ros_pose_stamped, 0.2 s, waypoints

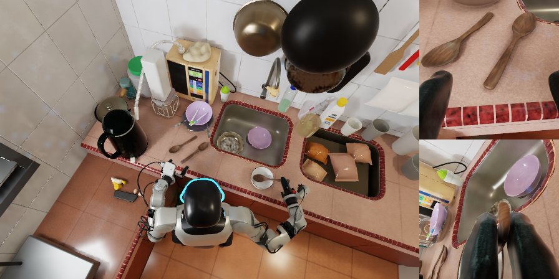R 199 -385 97, 97 8 -25, -17 -54 -82, 5. L 286 128 74, 84 -39 -39, -42 -91 1, 72. Camera -120 -9 1120, 47 -2 -88, -1 -100 2
right_pose: {position: {x: 0.1986, y: -0.3853, z: 0.0969}, orientation: {x: -0.705, y: 0.356, z: -0.524, w: 0.320}}
right_gripper: {position: 0.0055}
left_pose: {position: {x: 0.2855, y: 0.1283, z: 0.0739}, orientation: {x: 0.815, y: -0.174, z: 0.539, w: 0.123}}
left_gripper: {position: 0.0723}

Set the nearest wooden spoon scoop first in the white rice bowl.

right_pose: {position: {x: 0.1937, y: -0.3891, z: 0.0961}, orientation: {x: -0.709, y: 0.359, z: -0.521, w: 0.311}}
right_gripper: {position: 0.0330}
left_pose: {position: {x: 0.2853, y: 0.1282, z: 0.0736}, orientation: {x: 0.815, y: -0.174, z: 0.539, w: 0.123}}
left_gripper: {position: 0.0728}
